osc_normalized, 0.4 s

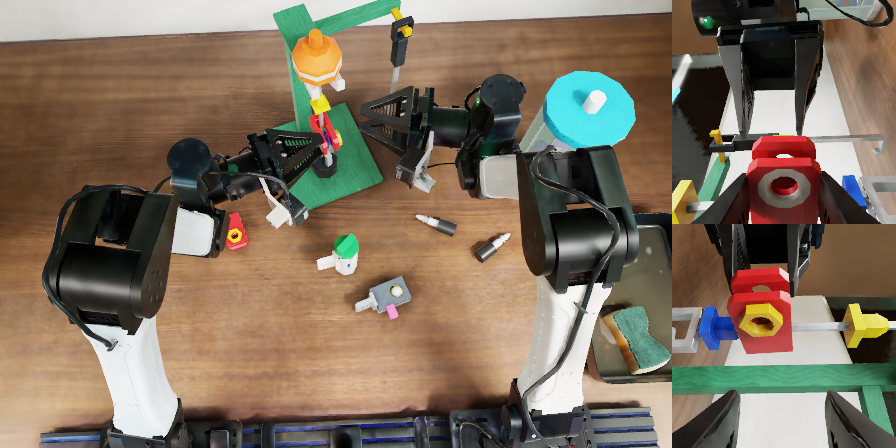R 444 -51 176, 16 99 1, 1 -1 100, 43. L 409 28 163, 35 -94 2, 5 -1 -100, 34. Camera -1 5 890, 36 0 -93, -4 -100 -1

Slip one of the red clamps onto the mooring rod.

[0.000, 0.000, 0.000, 0.000, 0.000, 0.000, 0.12, 0.000, 0.000, -0.001, 0.001, 0.000, 0.001, 0.99]
